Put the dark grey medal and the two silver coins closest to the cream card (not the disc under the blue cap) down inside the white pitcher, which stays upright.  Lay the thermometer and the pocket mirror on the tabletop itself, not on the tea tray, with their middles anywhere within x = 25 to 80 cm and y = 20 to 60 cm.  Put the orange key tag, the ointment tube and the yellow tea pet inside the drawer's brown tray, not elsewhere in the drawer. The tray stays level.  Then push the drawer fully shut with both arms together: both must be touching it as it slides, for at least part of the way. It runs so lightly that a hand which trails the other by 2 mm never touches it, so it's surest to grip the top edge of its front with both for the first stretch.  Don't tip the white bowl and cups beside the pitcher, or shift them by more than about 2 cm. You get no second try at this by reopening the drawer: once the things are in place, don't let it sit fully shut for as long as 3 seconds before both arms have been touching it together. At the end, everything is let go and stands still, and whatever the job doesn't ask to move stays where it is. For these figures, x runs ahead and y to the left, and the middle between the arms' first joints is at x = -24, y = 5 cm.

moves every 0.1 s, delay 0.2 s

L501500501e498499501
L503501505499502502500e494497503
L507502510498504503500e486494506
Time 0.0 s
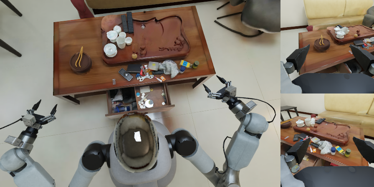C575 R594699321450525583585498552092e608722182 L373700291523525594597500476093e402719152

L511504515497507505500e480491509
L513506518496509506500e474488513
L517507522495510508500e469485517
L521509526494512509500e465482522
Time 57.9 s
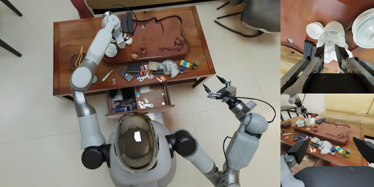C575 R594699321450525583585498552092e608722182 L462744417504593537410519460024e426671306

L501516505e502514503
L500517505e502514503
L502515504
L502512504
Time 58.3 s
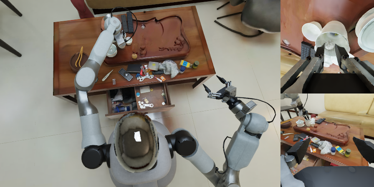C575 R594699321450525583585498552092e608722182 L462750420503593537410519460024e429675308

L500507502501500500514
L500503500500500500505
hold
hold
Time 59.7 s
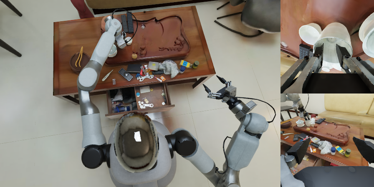C575 R594699321450525583585498552092e608722182 L462754421504593537410519460028e430678308

L499471492
L500469486
L500468481
L501478473
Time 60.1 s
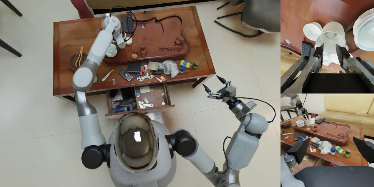C575 R594699321450525583585498552092e608722182 L461745417503593537410519460028e425673306

L502488466
L497496456498500500500e460490481
L494498451497499499500
L482504447494495499500
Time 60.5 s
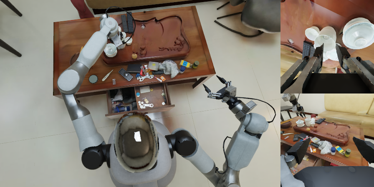C575 R594699321450525583585498552092e608722182 L459737406503593537411519458028e412666301

L471511443490492499500
L463515445488490499500
L459517448488489499500e472488475
L459518449488489499500e476485474
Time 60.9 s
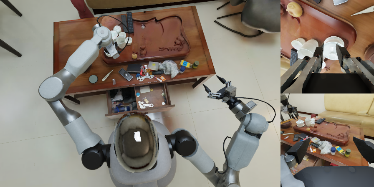C575 R594699321450525583585498552092e608722182 L450740385502596527416516448028e397664292

L456517449488488500500
L461516454489489500500
L467514460490491499500
L478509473493494499500e494485485
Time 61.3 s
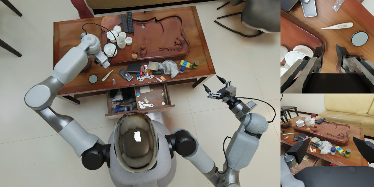C575 R594699321450525583585498552092e608722182 L432747364500600509427506432028e386661282

L486506484496496500500e501479490
L492500494
L497500497
hold
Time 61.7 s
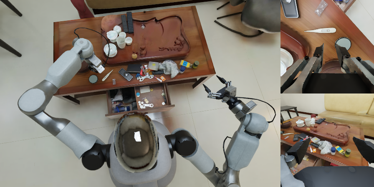C575 R594699321450525583585498552092e608722182 L424751354500600500432501426028e383658276

hold
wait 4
R498500501e501500501
R493500505500497500500e506499506
R485499509500494501500e512498512
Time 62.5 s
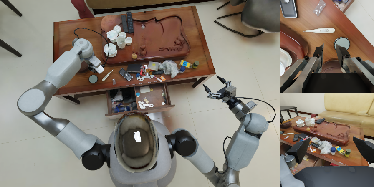C575 R594699321450525583585498552092e608722183 L424751354500600500432500426028e383657276

R478499515500492501500e518496519
R471499518499490501500e522494525
R463499521499487501500e527491533
R457500522498485500500e529489539
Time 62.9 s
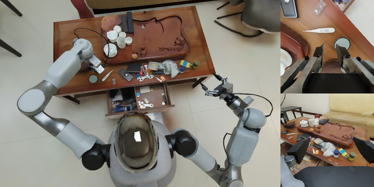C575 R588699326443524578581499559092e613721188 L424751354500600500432500426028e383657276

R451502522497483500500e530485545
R445503521496482499500e530481550
R442507519496482498500e528477555
R438509516495481496500e525472559
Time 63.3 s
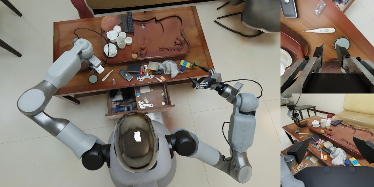C575 R569699334427527563566501575092e625715204 L424751354500600500433500426028e383657276

R436513512493481495500e521466563
R436516508493481493500e515461565
R438522504493482491500e509456566
R442527501492483489500e502451566
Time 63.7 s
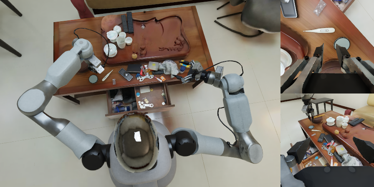C575 R544704340415535539544505590092e634703228 L424751354500600500433500426028e383657276

R447532497491484486500e494447566
R453536495492485485500e486445564
R462538494493487483500e478440558
R473541494493489481500e470438553
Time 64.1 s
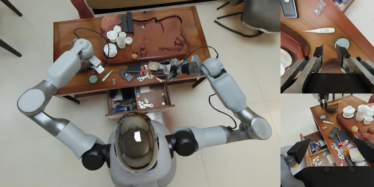C575 R520715339416552514522510597092e634684254 L424751354500600500433500426028e383657276

R481541495494490480500e463439548
R491541498496492479500e457441542
R500539501497494478500e452443534
R508536504498495477500e448446528
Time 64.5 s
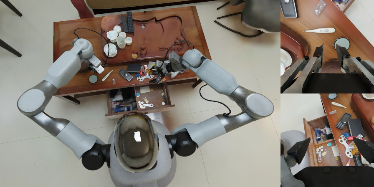C575 R510731337432573495510516598092e621660274 L424751354500600500433500426028e383657276

R515531508500497478500e446450521
R520525511502498479500e446454514
R525520513503499479500e446459509
R527514516504499481500e447464505
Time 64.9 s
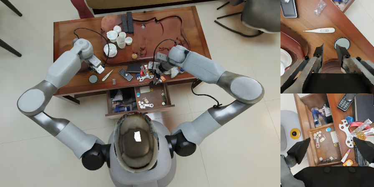C575 R513745338458590490509515598092e601639286 L424751354500600500433500426028e383657276

R528508517504500482500e449470501
R527503518504501484500e453475499
R524500517505501486500e458480497
R522498516505500488500e465484496
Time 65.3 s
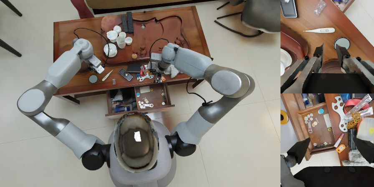C575 R523750343482598494511508599092e581625288 L424751354500600500433500426028e383657276

R517496512504500490500e471488496
R512496510503501493500e479492497
R507497507502500496500e488496498
R504498504e495498499
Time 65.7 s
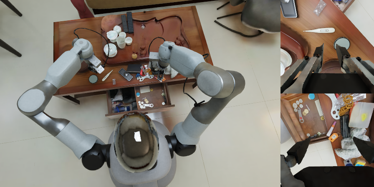C575 R531750348498600499512501599092e568619287 L424751354500600500433500426028e383657276

R501499502
R501499501
hold
hold
